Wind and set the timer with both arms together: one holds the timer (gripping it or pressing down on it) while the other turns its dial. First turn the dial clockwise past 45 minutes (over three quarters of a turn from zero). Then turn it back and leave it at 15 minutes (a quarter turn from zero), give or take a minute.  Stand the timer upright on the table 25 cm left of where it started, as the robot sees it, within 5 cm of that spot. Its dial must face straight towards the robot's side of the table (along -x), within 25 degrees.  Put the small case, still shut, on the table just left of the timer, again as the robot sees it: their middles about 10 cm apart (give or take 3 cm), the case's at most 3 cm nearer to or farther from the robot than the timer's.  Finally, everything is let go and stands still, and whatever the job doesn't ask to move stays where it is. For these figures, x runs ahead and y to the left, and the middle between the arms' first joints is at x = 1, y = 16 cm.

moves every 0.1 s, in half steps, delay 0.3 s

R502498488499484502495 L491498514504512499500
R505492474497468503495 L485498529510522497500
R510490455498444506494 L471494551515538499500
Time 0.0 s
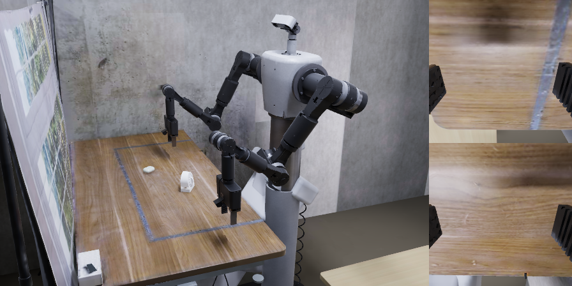C521 R443699788501600501466500594080e502678820 L514699586502600501465499594080e566674633

R513488439499422508495 L460490571519554500500e489492471
R517484430499410508493 L452486581523564502500e486490463
R516484425500406511495e465472526 L449486584526570505500
R516484425502406511494e458466523 L446484587529570508500
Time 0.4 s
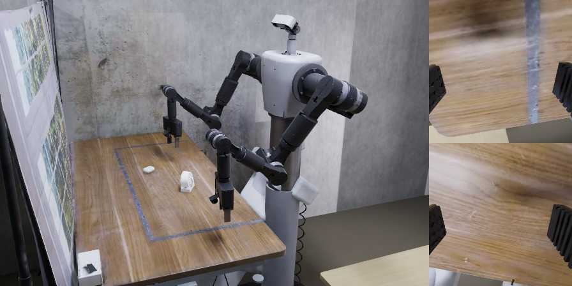C521 R446699781499600500437499577073e501677822 L509698595503600509488491599080e564673632

R516484427504404512495 L444484590528570510500
R514482424506404513493 L442484590529568515500e473476469
R516482425508406513494 L444484590530566517500e474474459
R516482425510406514493 L449484584529566519500
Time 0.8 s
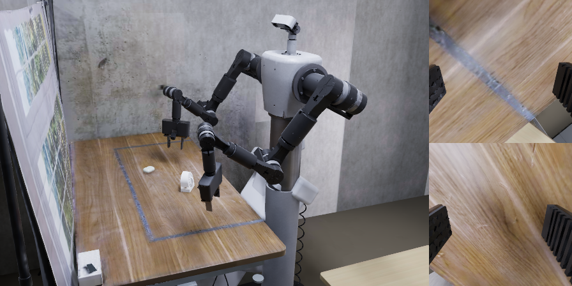C521 R450696765493600497401493515065e495672825 L498696613508596526541473587080e559669627

R519482424510406514495 L447484583530564523500
R518480421512406515494e451446476 L443482588533562527500
R517480423514406515495e451442472 L445482589532562529500e463456472
R515478423515406516493 L448488592530556530500e465456475
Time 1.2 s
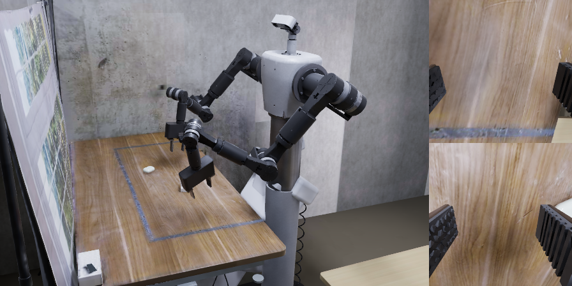C521 R453695749485599496418486445057e487664823 L486693634512590543582467547080e553663622

R516480421517408517494 L453496585526550528500
R518480419517408517493 L462506588524542523500
R520480420517408517495 L466510594520534520500
R515480433516424514494 L480516580514520514500e482478508
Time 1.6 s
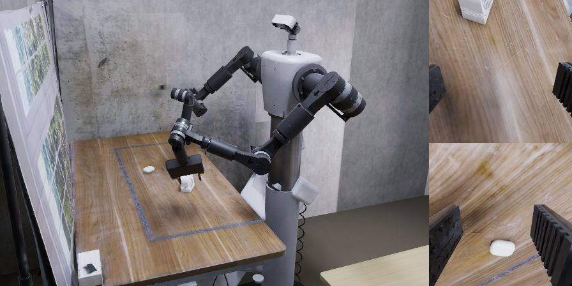C521 R457692733479597494478489403048e479654817 L474691654515581557599483498080e546655620

R511484445515438512494 L488518564508510507500e489486500
R509486458511458510493 L497520537501506503500
R508488473506474506495 L501514526
R505490485503486503500 L501504515
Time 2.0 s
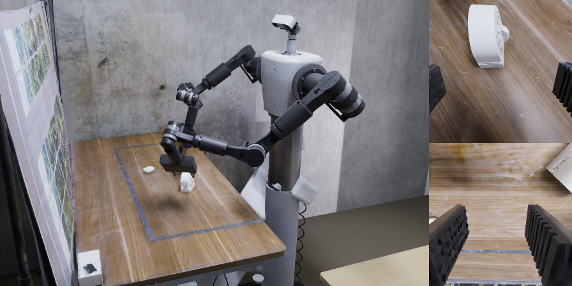C521 R461690718473596491540503409040e474645808 L468693672517575564597499476080e541650623

R500492494 L501498504e497494490
R501494496 Le498494489
R501496498
R501496498
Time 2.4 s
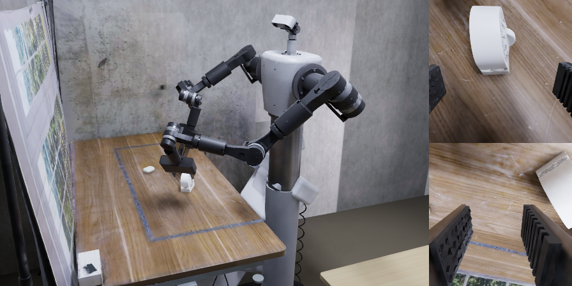C521 R462689714470595491555509417035e472641804 L467696676517575564597500474080e541649623

R501494498
R501496498
hold
hold
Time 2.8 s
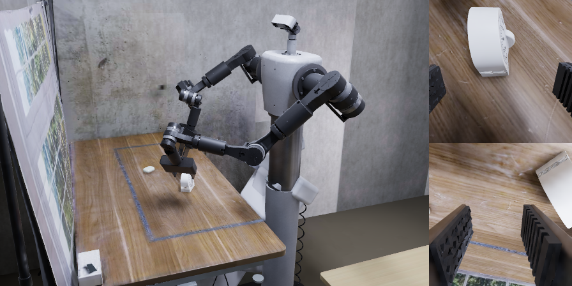C521 R462689714470595491555510417035e472641803 L467696676517575564597500474080e540649622

hold
L497508520502500501491
L495516538502500501491
L497522550501500498489
L499528557501500498491e494492511
L502524541500500500488e497496497
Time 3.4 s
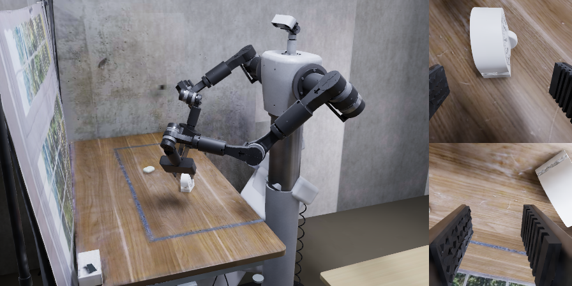C521 R462689713470595491555509417035e472641803 L467697678517575564597500475073e540649623

L507524515498500499491
L504512508500500500460
L501504504500500500460
L500500500500500500460e495492483
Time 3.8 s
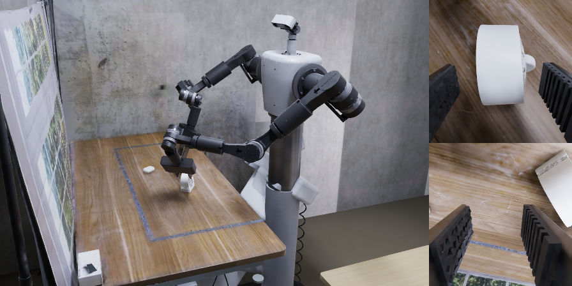C521 R462689713470595491555509417035e472641803 L466702688517574565597500475058e539648626

L500500500500500500467e496492482
L502504494498500499467
L501502498498500499467
hold
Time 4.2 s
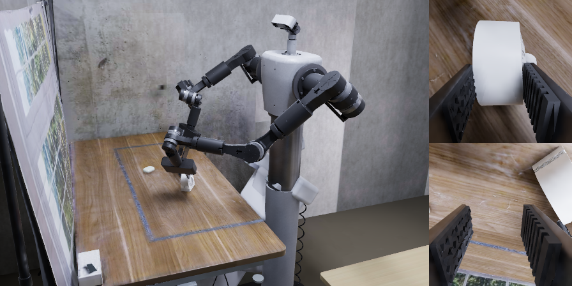C521 R462689713470595491555509417035e472641803 L467703690517574566597500475033e539648625

hold
hold
R507498487499500504500 L500480494501494496490
R514498478497500508500 L501460490505488493490
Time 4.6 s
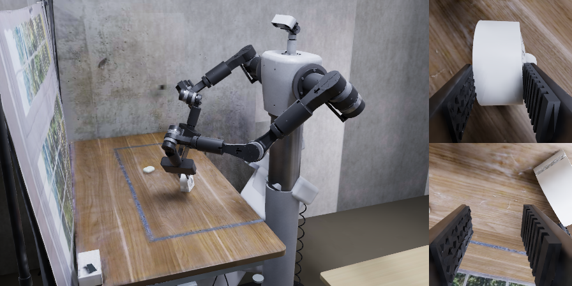C521 R462689713470595491555509417035e473641803 L466703689517575565597500475033e539648624

R531498456495498515500 L503462469510466478490
R541498440493498521500 L503468450516446461490e538538435
R553498423491498524500 L505490438522438451490e547542434
R560498415489498526500 L505512432523438447490
R560500415489496526500 L506516443524448451490
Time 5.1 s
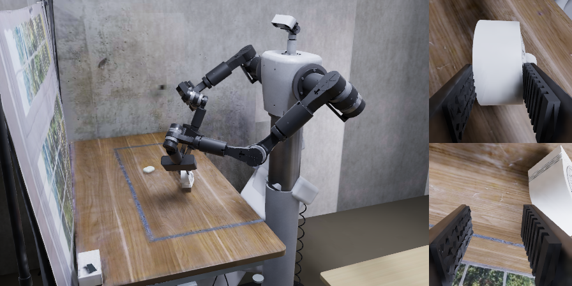C521 R465688707462592488554512417035e475642797 L467696685513569571599487494033e542651620

R554502420491498524500 L507514451522460457490
R539510431494498521500 L503508467517472470490
R527518442495496515500 L501506479511482481490
R508518465497498508500 L503502491506492489490
